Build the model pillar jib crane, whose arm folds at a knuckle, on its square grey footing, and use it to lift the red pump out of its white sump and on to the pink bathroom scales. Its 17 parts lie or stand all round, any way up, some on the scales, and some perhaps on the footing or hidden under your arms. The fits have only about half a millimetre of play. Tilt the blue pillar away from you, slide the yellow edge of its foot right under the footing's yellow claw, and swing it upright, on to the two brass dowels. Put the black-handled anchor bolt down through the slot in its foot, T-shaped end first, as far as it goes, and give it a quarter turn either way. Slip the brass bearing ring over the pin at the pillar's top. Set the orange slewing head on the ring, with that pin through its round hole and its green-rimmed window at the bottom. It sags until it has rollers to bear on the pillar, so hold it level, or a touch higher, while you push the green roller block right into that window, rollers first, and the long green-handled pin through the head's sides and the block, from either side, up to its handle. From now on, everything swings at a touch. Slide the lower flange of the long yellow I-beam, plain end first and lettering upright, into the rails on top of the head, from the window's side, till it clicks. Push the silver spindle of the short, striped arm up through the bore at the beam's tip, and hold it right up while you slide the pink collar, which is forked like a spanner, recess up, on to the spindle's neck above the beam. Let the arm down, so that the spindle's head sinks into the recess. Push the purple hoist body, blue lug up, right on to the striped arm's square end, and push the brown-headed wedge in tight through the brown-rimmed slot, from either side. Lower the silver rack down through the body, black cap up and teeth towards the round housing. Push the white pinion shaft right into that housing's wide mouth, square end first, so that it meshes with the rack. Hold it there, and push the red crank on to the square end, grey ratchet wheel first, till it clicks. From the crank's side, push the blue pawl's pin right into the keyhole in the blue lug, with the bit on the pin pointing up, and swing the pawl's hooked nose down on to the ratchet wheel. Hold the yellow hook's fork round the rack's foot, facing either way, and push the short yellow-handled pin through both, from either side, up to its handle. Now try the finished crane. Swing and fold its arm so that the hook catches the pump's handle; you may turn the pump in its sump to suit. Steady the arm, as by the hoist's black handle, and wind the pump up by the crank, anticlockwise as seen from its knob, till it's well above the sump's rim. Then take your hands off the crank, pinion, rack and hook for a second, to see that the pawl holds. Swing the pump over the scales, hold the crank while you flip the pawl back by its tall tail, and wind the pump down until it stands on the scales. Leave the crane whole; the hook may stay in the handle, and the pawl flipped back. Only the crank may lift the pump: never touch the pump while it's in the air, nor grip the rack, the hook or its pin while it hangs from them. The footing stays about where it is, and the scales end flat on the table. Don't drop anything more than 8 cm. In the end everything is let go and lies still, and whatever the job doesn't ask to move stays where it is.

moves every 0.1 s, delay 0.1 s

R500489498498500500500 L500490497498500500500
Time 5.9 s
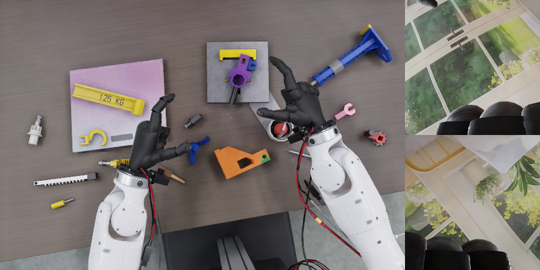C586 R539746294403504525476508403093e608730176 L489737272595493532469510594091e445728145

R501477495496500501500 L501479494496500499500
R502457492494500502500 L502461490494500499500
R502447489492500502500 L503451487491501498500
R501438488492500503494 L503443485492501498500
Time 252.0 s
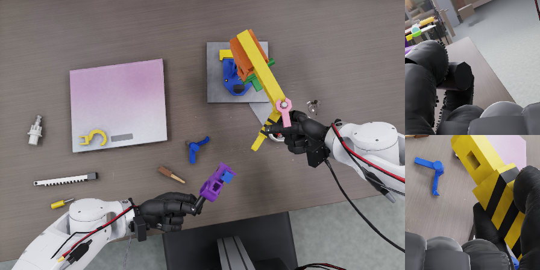C586 R537736269406500534499400497024e641669211 L498742225586457525549582472013e405678171

L521490507492502489490
L516495507495501493490
L511496507496500495490
L509497505497500497490
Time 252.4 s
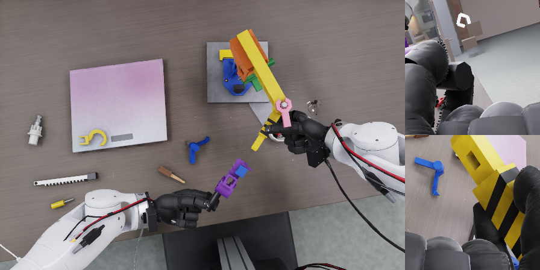C586 R537736269406500534499400497024e641669211 L506738228580447528560571464013e408683178

L506499503498501498490
L504500504
L504501506
L504500507
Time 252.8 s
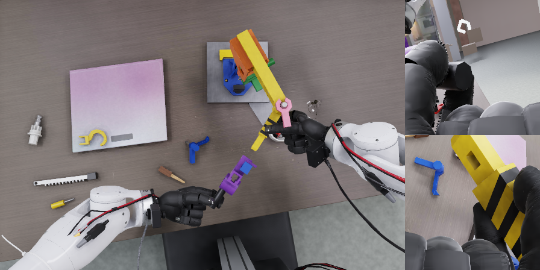C586 R537736269406500534499400497024e641669211 L508737229579446529562569462013e409684180

L504500507
L504500506
L503501504
L501501502
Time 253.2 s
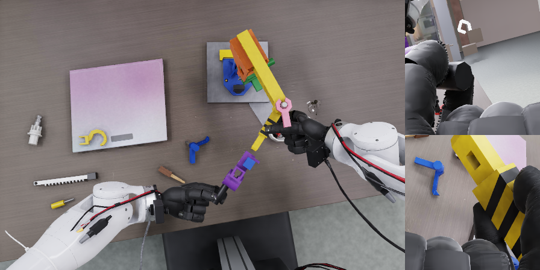C586 R537736269406500534499400497024e641669211 L509737231579445529562569462013e410685182

hold
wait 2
L502501501500499500490
L503502501499498501490
L504502502
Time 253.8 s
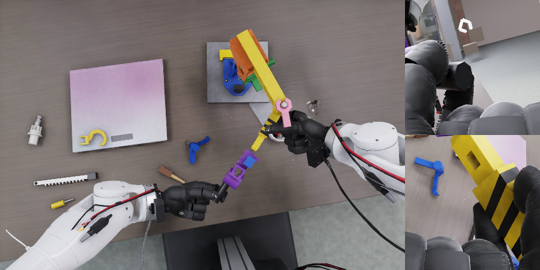C586 R537736269406500534499400497024e641669211 L510738232579446530562569462013e410685182

L504500502
L503500503
L502500503
L502500503
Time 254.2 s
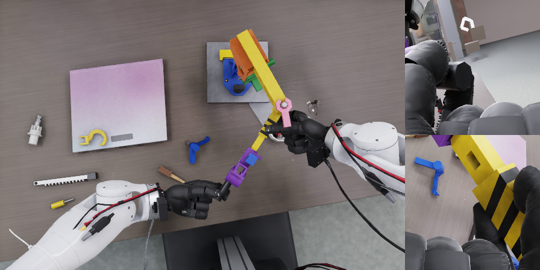C586 R537736269406500534499400497024e641669211 L511738233579446531562569462013e411685183

L502500503
L502501504
L502501504
L501501502
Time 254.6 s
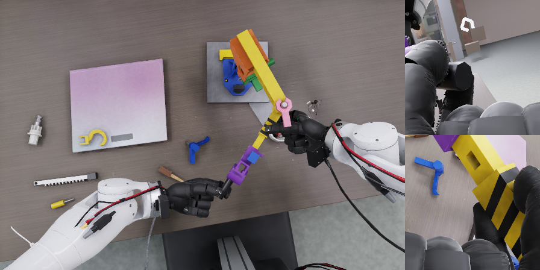C586 R537736269406500534499400497024e641669211 L512737234579446531562569462013e411686184

hold
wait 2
L502501503
L504501507
L506500509
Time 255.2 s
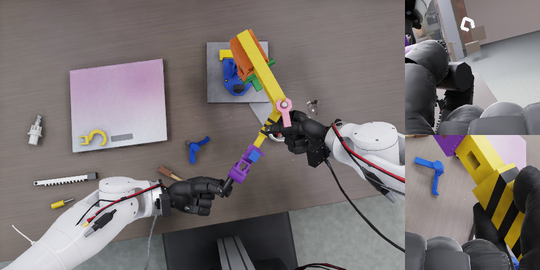C586 R537736269406500534499400497024e641669211 L513738235579446531562569462013e412686185

L506500508
L504500505
L503500504
L503500505500499500490
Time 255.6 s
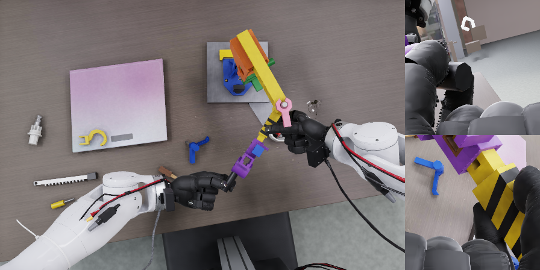C586 R537736269406500534499400497024e641669211 L515738238579447531562569462013e413687187

L504499506
L504500507
L504500507
L503499505
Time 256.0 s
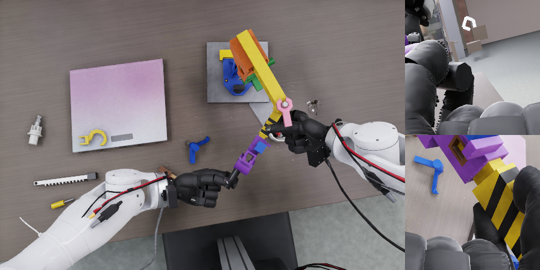C586 R537736269406500535499400497024e641669211 L516738240579447531562569462013e414687188

L501499503
hold
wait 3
L501500503
L502501504499500501490
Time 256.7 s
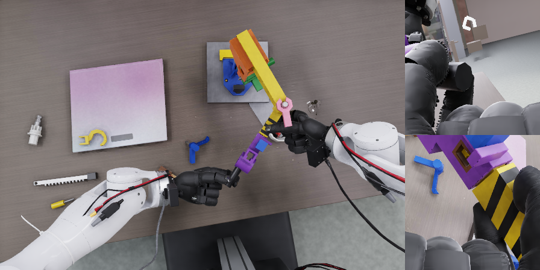C586 R537736269406500535499400497024e641669211 L517738241579447531562569462013e415688189

L501501503
L500500502
hold
hold
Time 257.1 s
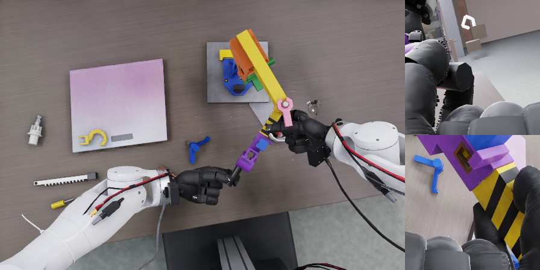C586 R537736269406500535499400496024e641669211 L517738241579447532561569461013e415688189

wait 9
L500500502501499500514
L500500502501499500507
hold
L501501498
R502500502 L501501498
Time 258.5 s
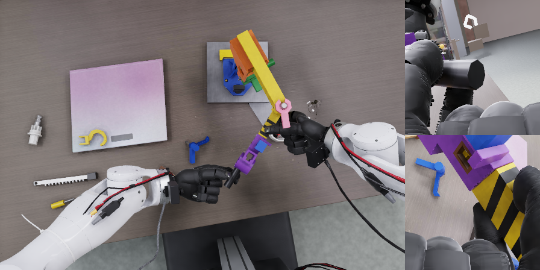C586 R536736268406500534499400497024e641669211 L517737242579447532562569463017e415688189

R502500502
R501500502 L500501498499501500512
L500501498498501500512
L500501499499500500506
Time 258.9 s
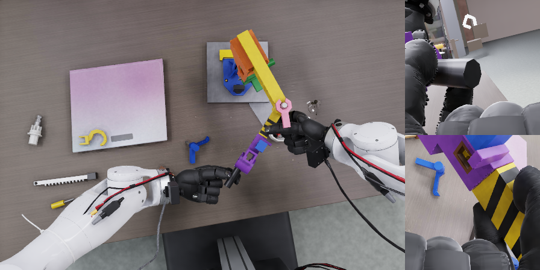C586 R537736268406500534499400497024e641669211 L517738242579448532561569462023e415688189

hold
hold
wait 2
L491508500
L483516501
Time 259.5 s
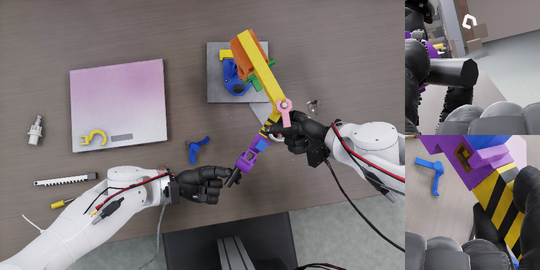C586 R537736269406500534499400497024e641669211 L517738242579447532562569461027e415688189

L480521502505503503500
L481519501511506505500
L485513503515506505506
L489510503517507506506
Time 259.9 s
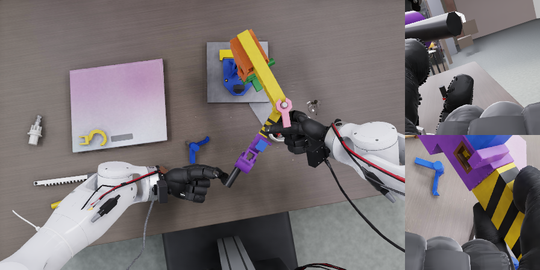C586 R537736269406500534499400497024e641669211 L510745241583448522556575465028e416689190

L492507502517508506509
L491506503516507505507
L491507503516507505508
L491508502517508506506
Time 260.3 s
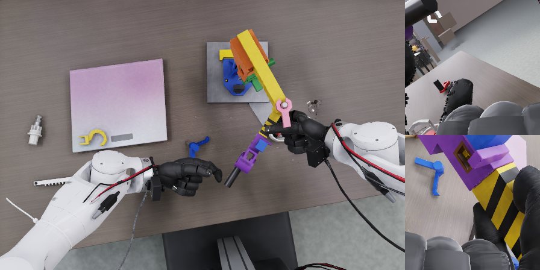C586 R537736269406500534499400497024e641669211 L506749241588452500547586479038e417688193

L491507502517508506508
L491506502516508506506
L492506501516508506500
L492506501517508505500
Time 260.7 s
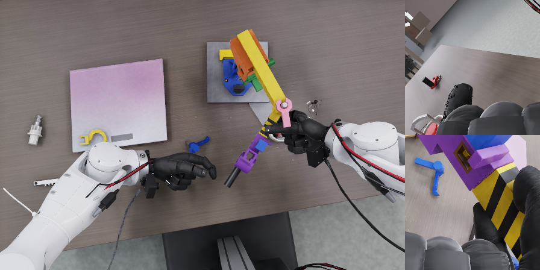C586 R537736269406500534499400497024e641669211 L502752241590463479537593496047e418686195

L492507501517507505500
L491507502516507506500
L491506501516508506500
L491506501517508506500
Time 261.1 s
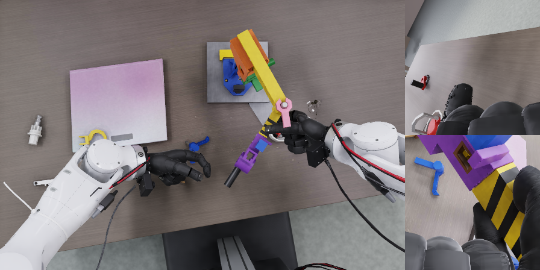C586 R537736269406500534499400497024e641669211 L499756241589477461530594515047e418684195

L492507501517507506500
L492506500516507505500
L492505500516508505500
L492506500517508506500
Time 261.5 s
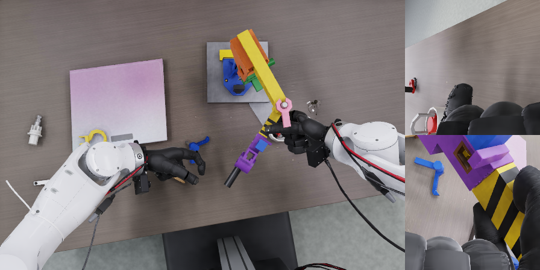C586 R537736269406500534499400497024e641669211 L495759241585496447525590534047e417681195

L492506500517508506500e495498494
L492506499516508505500e495498493
L493505500516508504500
L493506500516508505500
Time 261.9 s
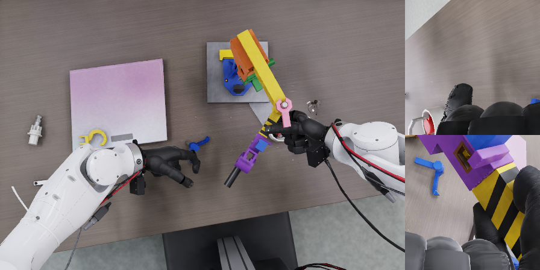C586 R537736269406500534499400497024e641669211 L492763241577517439523582553047e415680193

L492505500516507505500
L492506499516508505500
L492506499516508506500
L493506499516508506500
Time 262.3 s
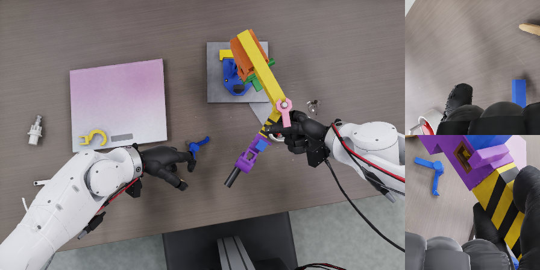C586 R537736269406500534499400497024e641669211 L488766241568538437524569568047e413678191

L493505499516508505500
L493506499516508505500
L492506499516508505500
L492506498516508505500
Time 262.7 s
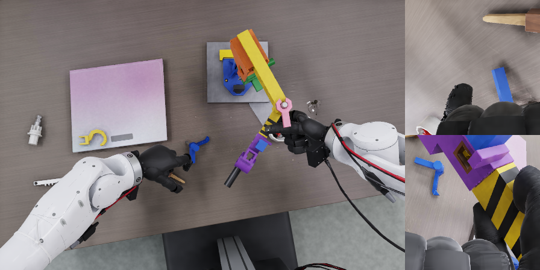C586 R537736269406500534499400497024e641669211 L484770241555561443529551581047e410676187

L492506498516508505500
L493507498516507505500
L493508498515507505500
L493508497515508506500
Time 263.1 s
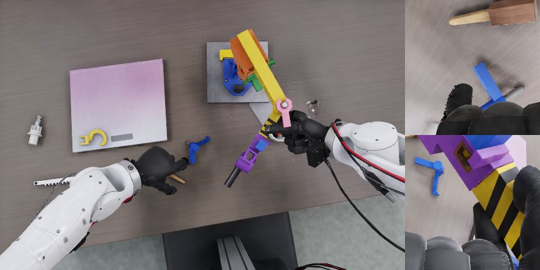C586 R537736269406500534499400497024e641669211 L481773241544577454535532588047e408676183

L492508497516508506500
L493507497515508505500
L496505497508504503500
L496504498507503502500
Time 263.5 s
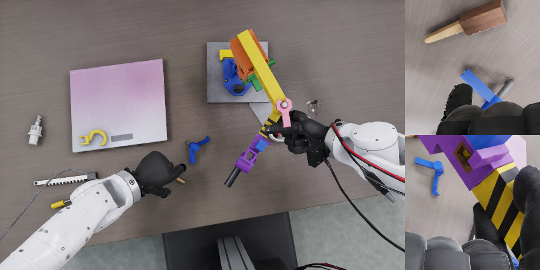C586 R537736269406500534499400497024e641669211 L478775240534588466542518589047e407676181

L495505499510505503500
L494506497510505504500
L496505497509504503500
L495505498509504503500
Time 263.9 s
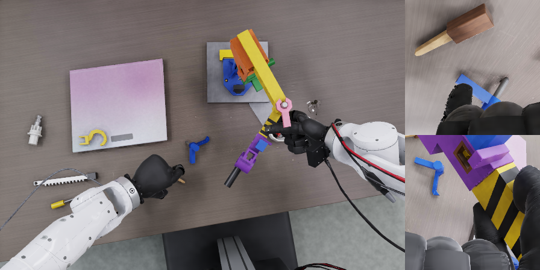C586 R537736269406500534499400497024e641669211 L476777240528593477547508588047e406676179

L495506498510505504500
L496504498506503502500
L499502498
hold
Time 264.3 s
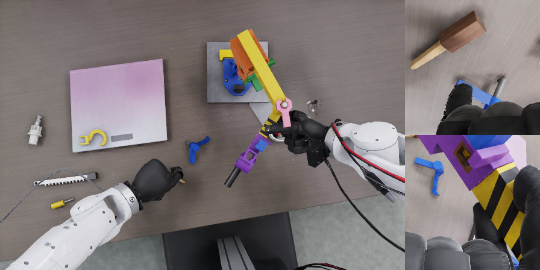C586 R537736269406500534499400497023e641669211 L475779240524596486551500586047e406677178

hold
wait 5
L500508508500500501481
L499515516500501501481
L498519515500500501492
